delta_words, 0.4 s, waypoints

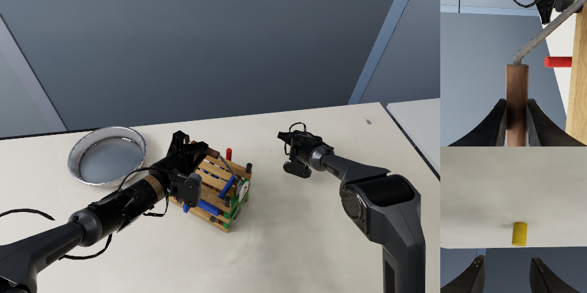R 279 689 610, 38 65 66, -89 6 45, 36. L -43 513 426, 65 20 73, -10 98 -18, 18. Camera 746, 0 76 65, 100 0 0

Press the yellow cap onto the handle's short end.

R left 2 down 9 away 22 tipaway 2 cw 3 tipleft 3 close 1 L tipaway 0 close 14
